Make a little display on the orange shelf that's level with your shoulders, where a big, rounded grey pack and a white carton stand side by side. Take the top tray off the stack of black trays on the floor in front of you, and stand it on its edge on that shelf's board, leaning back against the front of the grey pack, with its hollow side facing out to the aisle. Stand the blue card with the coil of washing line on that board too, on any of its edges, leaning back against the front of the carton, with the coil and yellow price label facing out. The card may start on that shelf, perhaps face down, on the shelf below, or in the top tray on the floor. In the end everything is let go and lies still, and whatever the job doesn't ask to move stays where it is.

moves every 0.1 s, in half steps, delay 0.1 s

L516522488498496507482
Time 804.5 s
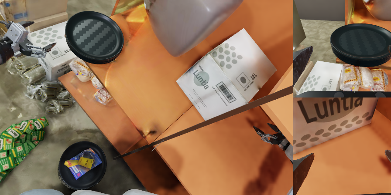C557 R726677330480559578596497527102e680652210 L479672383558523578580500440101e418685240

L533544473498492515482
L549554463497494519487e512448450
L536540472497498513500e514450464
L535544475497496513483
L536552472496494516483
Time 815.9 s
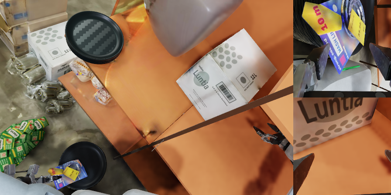C557 R726677330480559578596497527102e680652210 L512809268581555520553417515058e426683273

L465510482490480484500
L472506486492484485500
L482504492494492493500
L484504494497494495500
L486502495496492493500
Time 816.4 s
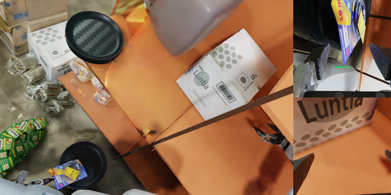C557 R726677330480559578596497527102e680652210 L505810265584546528539412527058e422691268

L483504490494490493500
L485502491496490493500
L485502491494490491500
L486504493494492493500
L491504496
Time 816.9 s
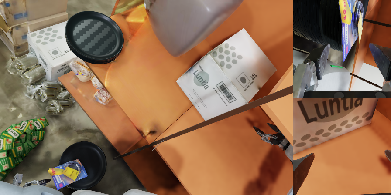C557 R726677330480559578596497527102e680652210 L502810263585541533530411534058e421694264

L498502499
hold
hold
L509504512496508509500
L518508524492518518500
L530500538492524518500
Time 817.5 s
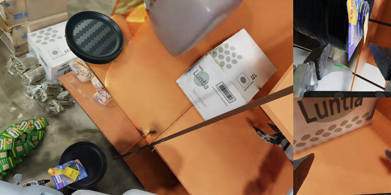C557 R726677330480559578596497527102e680652210 L502812263584546529535414536058e422693266

L534498537492522518500
L523496525496514509500
L524498513
L522510505
L522510507
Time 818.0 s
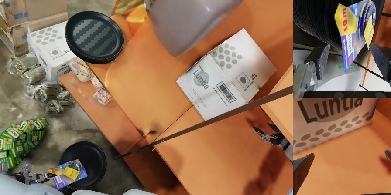C557 R726677330480559578596497527102e680652210 L507814269581556515548420535058e425685272

L516504504
L513504503
L513506503
L516506504
L516504504
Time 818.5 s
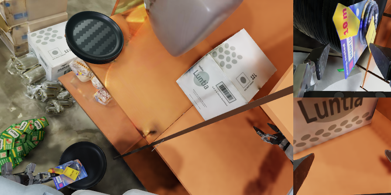C557 R726677330480559578596497527102e680652210 L511816269582556515548420535058e423688269

L516504504
L511502503
L507500502502500500460
L502500501502500500460
L502498501500500500460
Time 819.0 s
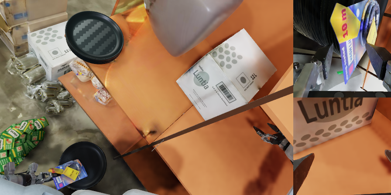C557 R726677330480559578596497527102e680652210 L513817270582556516548419534038e422690268

L502498501500500500472
L498502500500500502473
L498504499500500502474
L498504499500500502474
L496504499
L496504499
L496504499
L496504499
L496504499
L496504499
L496504499
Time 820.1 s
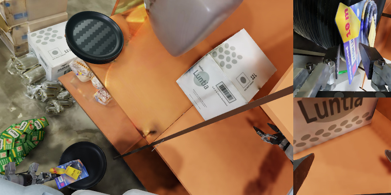C557 R726677330480559578596497527102e680652210 L514816270582555516548419534027e423689268

L498504499
L498504499
L498502499
hold
L498502499
L498504499
L502480500
L506458501
L515442502
L520440499499500496477
L516462498499500496480
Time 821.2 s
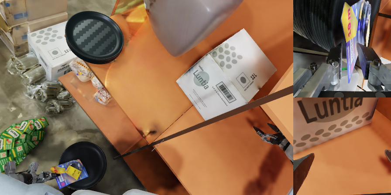C557 R726677330480559578596497527102e680652210 L514809271581556516549420534019e426682274

L512484497500500498483
L511490501499500496484
L509490502499500496484
L509490504
L509490504
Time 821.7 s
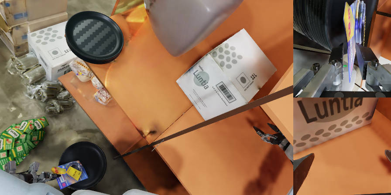C557 R726677330480559578596497527102e680652210 L514807270581557515549420535017e428679276

L509490504
L509490504
L509490504
L509490504
L509492502
L507496502
L504498501
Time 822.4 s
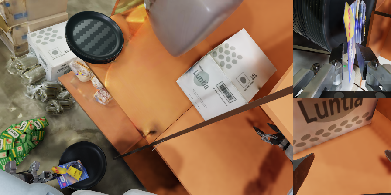C557 R726677330480559578596497527102e680652210 L515806270581556516549420535017e429678276

L504498501
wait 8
L497456519515502501490
L494414541529504501490
L495398545531506501490
L495398545531504501490
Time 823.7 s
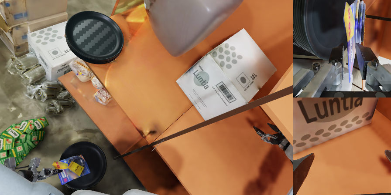C557 R726677330480559578596497527102e680652210 L515794276582553522549416522017e435668280

L493398547532504503490
L493398545532504503490e555402474
L493398547531504501490e552406458
L492396549533504500490
L492396551533506502490
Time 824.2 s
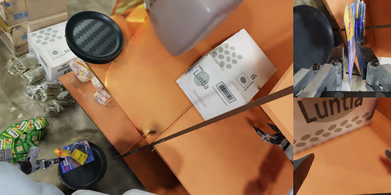C557 R726677330480559578596497527102e680652210 L514768288583545532549413496017e449645276

L494398549532506503490
L499398548529510501490e545428408
L503398547527512500490e535438390
L506392550527516500490
L508394548523518503490
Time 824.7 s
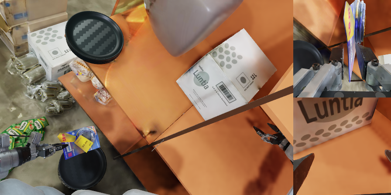C557 R726677330480559578596497527102e680652210 L514741300586536535547417470017e462627258

L513396546519522503490e519474401
L517396545517524502490e491492397
L523392550518526500490
L528398549516528500490
L537410549516528498490e450526479
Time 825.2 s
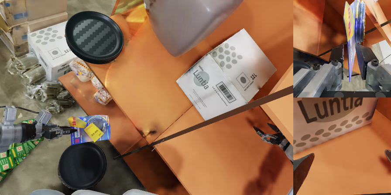C557 R726677330480559578596497527102e680652210 L519715311592532521538422450017e465622241

L541418550515528494490e422542492
L552420553518530489490
L557430554516530490490
L558448550511526487490e430560569
L553462547511524487490e420574567
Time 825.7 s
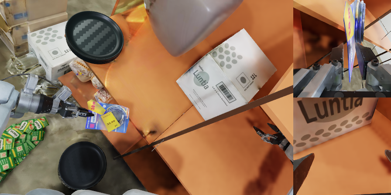C557 R726677330480559578596497527102e680652210 L532697322597524500518426435017e454630247

L549464539511520487490
L549468541509520487490
L553472540509520485490e479556590
L552476543509520487490e480562587
L553472540509518487490
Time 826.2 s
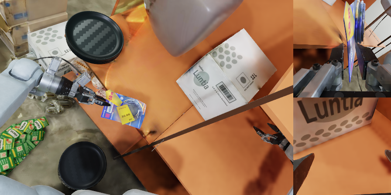C557 R726677330480559578596497527102e680652210 L545689332598513482496431428017e445643267

L557474539509518487490
L557482538510518489490e529532584
L557486538510516491490e527540578
L561482539510514489490
L560486535510512491490
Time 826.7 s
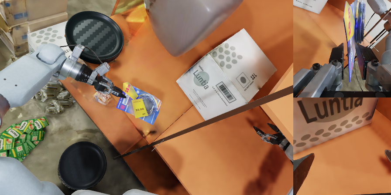C557 R726677330480559578596497527102e680652210 L560683340594506468478438425017e451652287

L561492532513510493490e542526560
L563494532513510495490e539534558
L563490530513510495490
L564494527514508497490
L567498529516504496490
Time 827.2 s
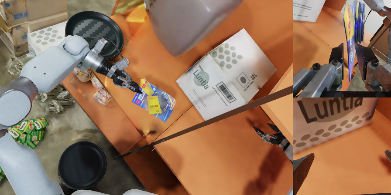C557 R726677330480559578596497527102e680652210 L576681346591505459467448421017e464656301

L568500526514504497490e543528541
L568502524514502499490e538530536
L569500522516500498490
L573504519518502500490
L545504514510500500490
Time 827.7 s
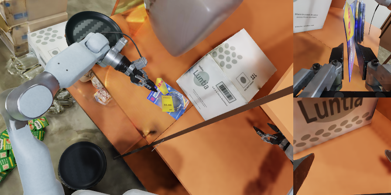C557 R726677330480559578596497527102e680652210 L593682351590510457464459416017e476660310

L543506516511498501490e523516517
L556508519515498501490e531516519
L574504515516500500490
L548504511511498501490
L545504514510498500490
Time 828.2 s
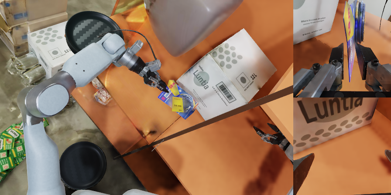C557 R726677330480559578596497527102e680652210 L608684354590516459465468412017e486661314

L558508519515498501490
L569510514517498502490
L547504513513498501490e531514511
L536502512508500500490e523518511
L538502513508498498490
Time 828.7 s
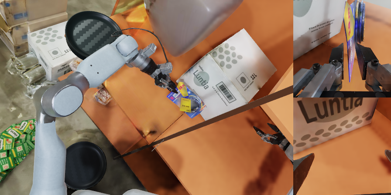C557 R726677330480559578596497527102e680652210 L620686357590522462466478408017e496662316

L537504509508498500490
L527502508506500501490
L521502509506500501490
L518502508
L516502506504498499490e506516507
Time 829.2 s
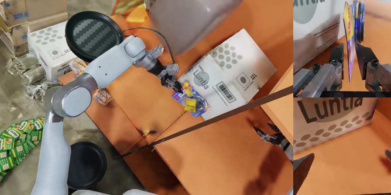C557 R726677330480559578596497527102e680652210 L627687359590524463467483407017e502664317

L516502506e504518507
L516498504504500499490
L516500504
L509498504
L503498503
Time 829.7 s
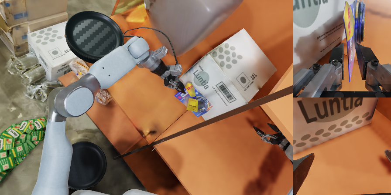C557 R726677330480559578596497527102e680652210 L631688359590526464467485407017e504666318

Le497510505
Le497510503
L501498504
L501500504
L499500504
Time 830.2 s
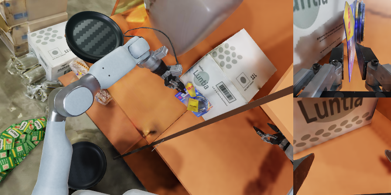C557 R726677330480559578596497527102e680652210 L631687359590526464467486407017e504667319

L501500504
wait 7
L500516508501500498490
L500532516
L499530513
L505522513
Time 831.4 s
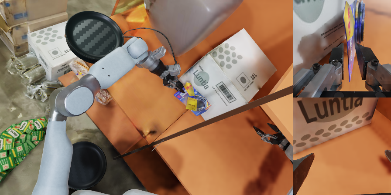C557 R726677330480559578596497527102e680652210 L632691362590525465467487407017e505670320

L508518515501500498490
L507516511e504524507
L507512511
L511500512
L511504512
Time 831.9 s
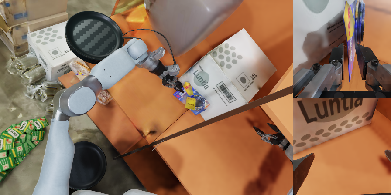C557 R726677330480559578596497527102e680652210 L634695364590524465467487407017e508674321

L506504509
L507504511
L509506512
L512508516
L513508518e514522505
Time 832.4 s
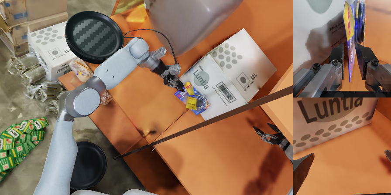C557 R726677330480559578596497527102e680652210 L635695365590524463466487407017e512676322

L510506514e505516505
L505502511
L502504510
L502504510
L504504509
L504504509
L502504510
L502504510
L502504510
L502504510
L502504510
L502504510
L502504510
L502504510500496502518
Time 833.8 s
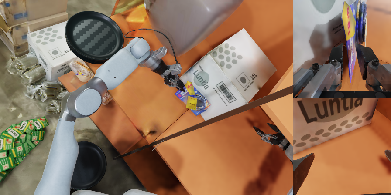C557 R726677330480559578596497527102e680652210 L636695366590524463465487407018e514679322

L502504510500496502518
L501502504500498500514
hold
hold
hold
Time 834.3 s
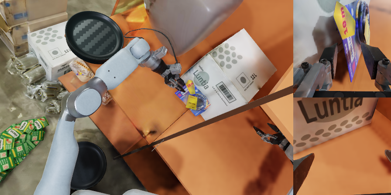C557 R726677330480559578596497527102e680652210 L637696367591524465467487406034e513679322

hold
L484498510
L468494522
L456490531
L454492532
L448484523
L444480516
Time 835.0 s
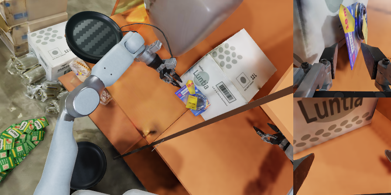C557 R726677330480559578596497527102e680652210 L628693372591523465467487407034e512679322

L453478510
L465484500
L470488497
L471490499
L477492499
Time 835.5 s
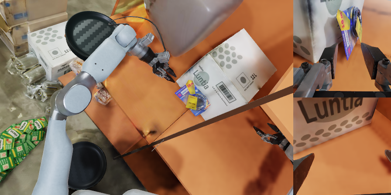C557 R726677330480559578596497527102e680652210 L618688374591523465467487406034e505676322

L483494498
L485494498e484506502
L485496498e484506502
L487488497
L489494499
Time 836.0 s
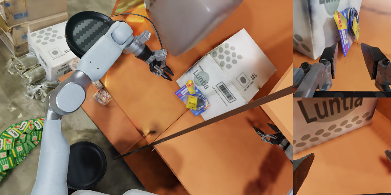C557 R726677330480559578596497527102e680652210 L614687374591524465468487406034e501676322

L491494498
L496498499
hold
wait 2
L475504481499500506500
L450508465500498510500
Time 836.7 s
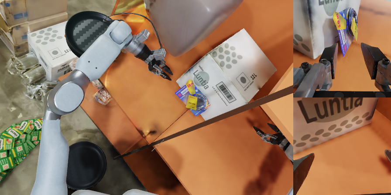C557 R726677330480559578596497527102e680652210 L612686373591524465468487406034e498675321

L440508455499498513500
L466508461498502509500
L468508463500502508495
L453512460499500513495
L440508455499498513500
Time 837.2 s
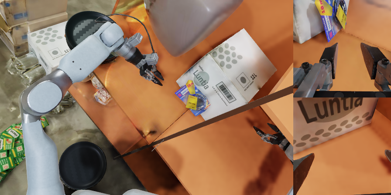C557 R726677330480559578596497527102e680652210 L600688365588532466470483406032e482669316

L465506467500500508500
L465510465498500509500
L453514460499500511500
L440510457499498511500
L464506470500500508500
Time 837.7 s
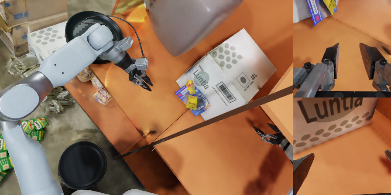C557 R726677330480559578596497527102e680652210 L587690356586539467473480406029e468665309

L463508468500500508495
L451514461499500511495
L440514457499498513500
L466508471498500509500e476478471
L469512473498500507500e478478470
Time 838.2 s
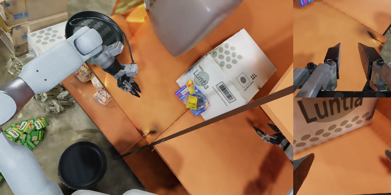C557 R726677330480559578596497527102e680652210 L575692347582546467476476406025e456663301

L453526468499498511500
L444528464499496511500
L448532465499496511500
L448538465499498511500e465492459
L453538468498498509500e472488462
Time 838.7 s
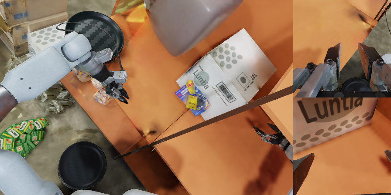C557 R726677330480559578596497527102e680652210 L562700339579553469481473406025e447662292

L454544472496496509495
L453550477496496509495
L455550478498496509500
L460554481498496509500e479500472
L463558482498496507500e484496475
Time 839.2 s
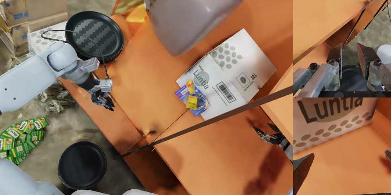C557 R726677330480559578596497527102e680652210 L552710333576558470486470406021e440663285

L461564485496496507500
L475540490497498505500
L479540491497498505500
L475554490500496508500
L468568487496494509500e492498483
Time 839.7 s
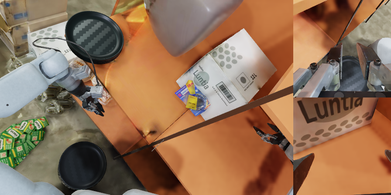C557 R726677330480559578596497527102e680652210 L544723330573562471490467406021e437664280

L481540488497496505500e501486489
L482544492498496509500
L479558491497496511500
L474570486495496514500
L484544492496496507500
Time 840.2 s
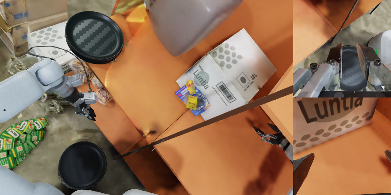C557 R726677330480559578596497527102e680652210 L538737328569567472497464407021e435664278

L487544491496496509500e511482501
L484562492497494513500e516476506
L478574487496496517500
L487544489497498511500
L491546490495496512500
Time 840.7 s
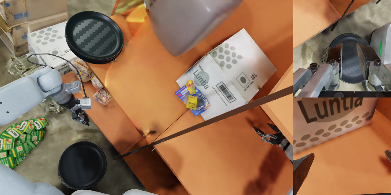C557 R726677330480559578596497527102e680652210 L534750326563573473504462408021e437661279

L490562492496494516500
L486576485493494520500e536474528
L493548487495498514500e534470520
L491548490495498514500
L492564492496494517500
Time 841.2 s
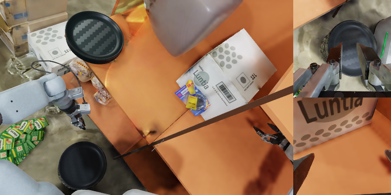C557 R726677330480559578596497527102e680652210 L532764324554579472513460409021e443658284

L490576486493494522500
L495548487495496514500e546476530
L496548491495496514500e553474532
L487566491495496520500
L488578486493494522500
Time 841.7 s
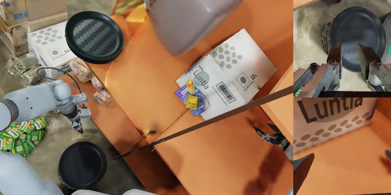C557 R726677330480559578596497527102e680652210 L531778322543586472523459412021e453654292

L494548493497496513500
L494546493497498513500e558490535
L494562493494496518500e577492547
L485572489493494522500
L488552495496496516500
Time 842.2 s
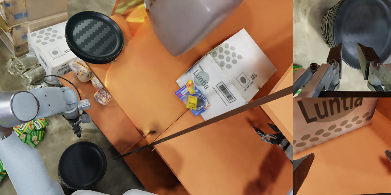C557 R726677330480559578596497527102e680652210 L529795319529590469535460415021e468654303

L495540495499498511500e552504528
L498538499499496511500e560500526
L491538496497498511500
L492532500498498509500
L494524501500498508500
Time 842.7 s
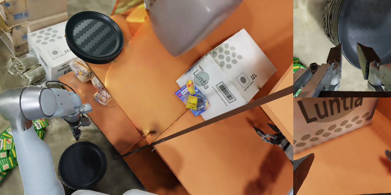C557 R726677330480559578596497527102e680652210 L528803318523592467540461417021e478656309

L498518500499498506500e542498512
L500516500e546496511
L494518499499500504500
L494518499498498507500
L496516501499498506500
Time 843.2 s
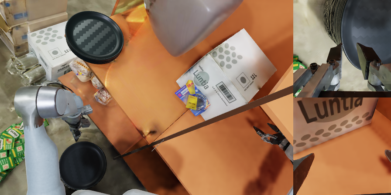C557 R726677330480559578596497527102e680652210 L527808317519592467543462418021e485657312

L499510502
L500504502e521496503
Le521496501
L497502503
L497500505
